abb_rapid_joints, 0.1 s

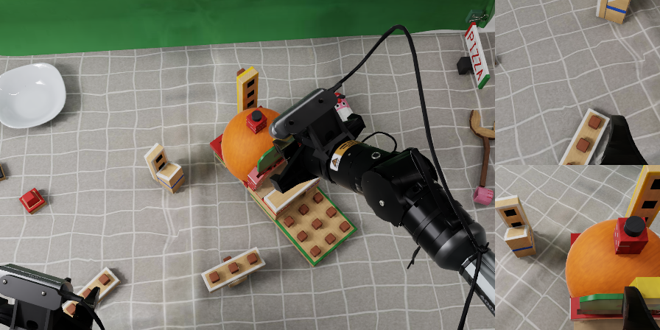R joints 28 99 -82 11 31 -14, 426 -41 199, 58 42 -70, 58 -81 -1, 25. L joints 2 48 -34 -26 39 37, 242 250 173, 66 -24 -71, -35 -94 -1, 34. Camera 94 41 929, 38 -3 -92, -7 -100 0
T_ROB_R: MoveAbsJ [27.9,99.0,-81.8,11.1,30.8,-14.3], vmax, fine, tool0;
T_ROB_R: g_MoveTo 25.2;
T_ROB_L: MoveAbsJ [2.5,47.6,-33.6,-25.6,39.4,37.4], vmax, fine, tool0;
T_ROB_L: g_MoveTo 33.6;

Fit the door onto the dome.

T_ROB_R: MoveAbsJ [28.0,99.3,-80.3,11.3,29.6,-14.6], vmax, fine, tool0;
T_ROB_R: g_MoveTo 11.5;
T_ROB_L: g_MoveTo 32.6;
